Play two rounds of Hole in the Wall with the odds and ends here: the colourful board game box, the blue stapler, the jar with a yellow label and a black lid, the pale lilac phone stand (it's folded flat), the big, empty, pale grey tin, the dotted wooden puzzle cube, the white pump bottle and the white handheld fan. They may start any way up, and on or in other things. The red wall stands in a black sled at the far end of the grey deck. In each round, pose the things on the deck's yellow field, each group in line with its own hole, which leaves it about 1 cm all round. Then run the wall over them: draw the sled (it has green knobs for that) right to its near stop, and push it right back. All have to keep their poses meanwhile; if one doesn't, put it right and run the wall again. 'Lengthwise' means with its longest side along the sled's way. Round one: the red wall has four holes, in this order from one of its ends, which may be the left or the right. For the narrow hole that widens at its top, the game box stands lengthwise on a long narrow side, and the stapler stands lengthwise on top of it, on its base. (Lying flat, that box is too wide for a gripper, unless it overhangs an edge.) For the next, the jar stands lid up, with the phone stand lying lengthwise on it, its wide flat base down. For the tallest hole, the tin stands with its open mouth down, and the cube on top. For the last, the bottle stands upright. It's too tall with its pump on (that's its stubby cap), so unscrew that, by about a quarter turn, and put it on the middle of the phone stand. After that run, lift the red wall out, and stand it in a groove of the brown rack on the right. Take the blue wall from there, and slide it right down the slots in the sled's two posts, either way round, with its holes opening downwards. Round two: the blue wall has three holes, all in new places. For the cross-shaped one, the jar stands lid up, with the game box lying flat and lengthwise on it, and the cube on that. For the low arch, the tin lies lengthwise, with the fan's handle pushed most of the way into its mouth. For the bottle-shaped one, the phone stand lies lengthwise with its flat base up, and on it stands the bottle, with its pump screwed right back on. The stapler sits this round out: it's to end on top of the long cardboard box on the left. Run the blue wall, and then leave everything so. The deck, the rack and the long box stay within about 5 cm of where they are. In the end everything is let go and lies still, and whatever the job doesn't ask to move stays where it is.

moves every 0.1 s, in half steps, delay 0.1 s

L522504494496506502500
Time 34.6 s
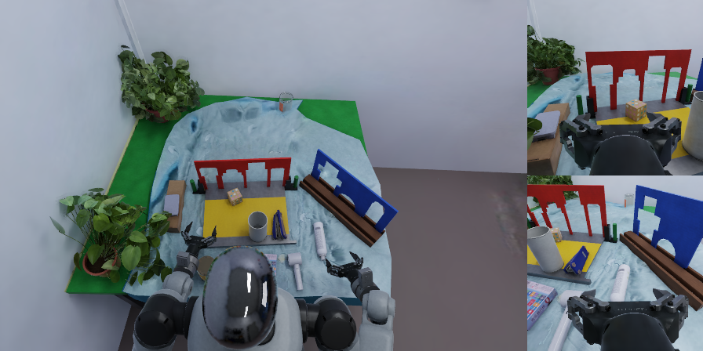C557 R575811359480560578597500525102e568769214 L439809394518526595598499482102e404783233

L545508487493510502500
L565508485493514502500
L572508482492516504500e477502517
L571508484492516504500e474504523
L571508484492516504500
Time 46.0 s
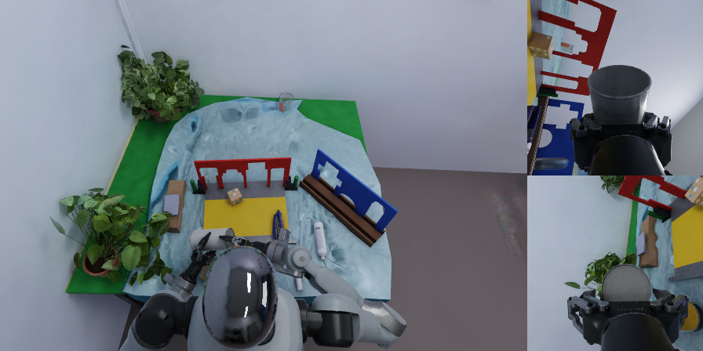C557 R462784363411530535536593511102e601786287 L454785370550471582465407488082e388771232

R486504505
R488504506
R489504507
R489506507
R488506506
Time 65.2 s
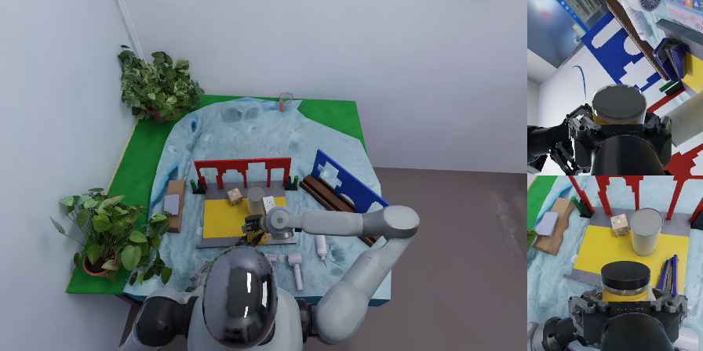C557 R492798382474591532594516530101e603720347 L499800381574485566468578554084e392790257

R498514503e498524503
R496512502
R496512505
R498508503
R500506500497500500460
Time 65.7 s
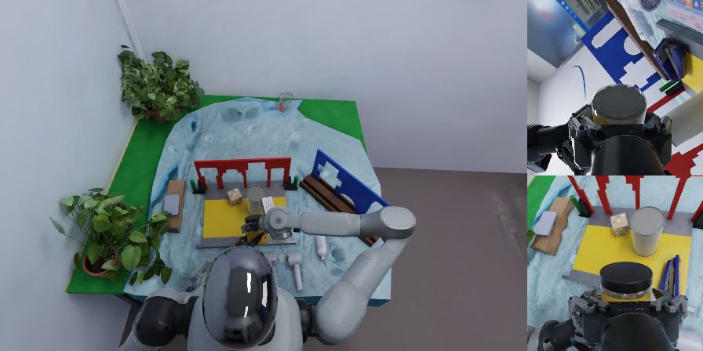C557 R491801383474591532594516530101e602723348 L499800381574485566468578554084e392790257

R500502500498500499460
R500502500500500500460
R497500498500500500460
R498500499500500500460
R498500499500500500460
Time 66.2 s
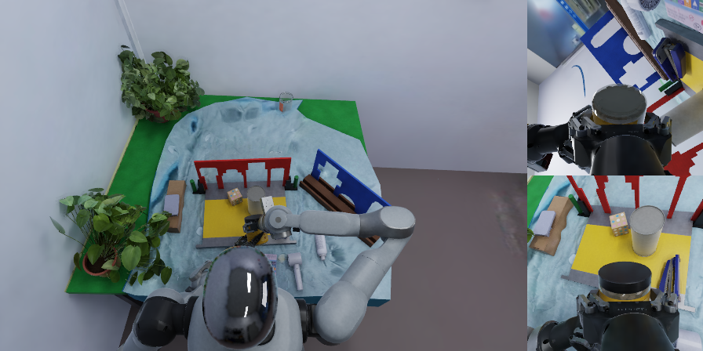C557 R492801383474591532594516530084e602723348 L499800381574485566468578554084e392790257

hold
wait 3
L501498498500500500519
L501500498500500500519
L501500498500500500516
L496508502499500502506
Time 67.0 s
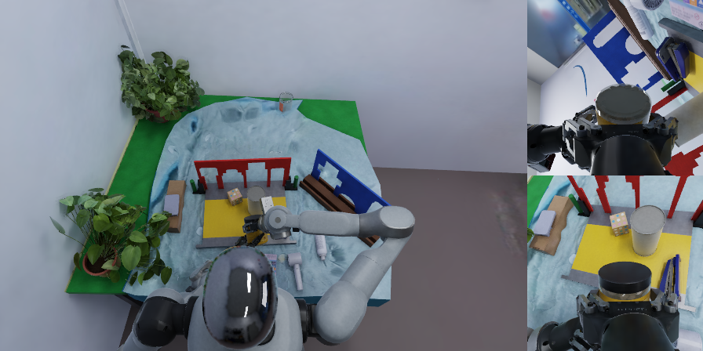C557 R491802383474591532594516529084e601723348 L500798380574484565469578555098e392790257

L495510504
L495510504
L494512505
L487512497
L479514488
L461518472
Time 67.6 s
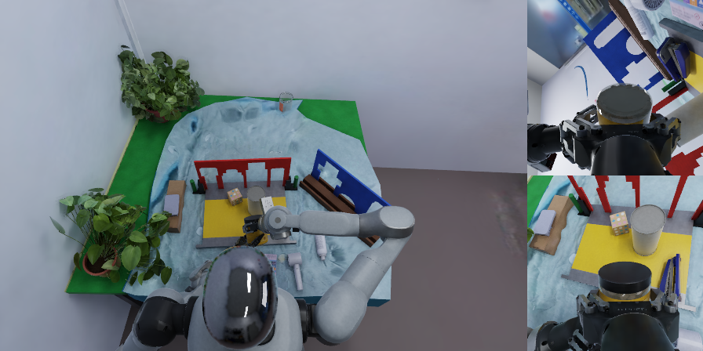C557 R491802383474591532594516530084e601723348 L499798379574484565469578555101e391789256

L448520460
L440522453
L441522452
L460518469
L460518469
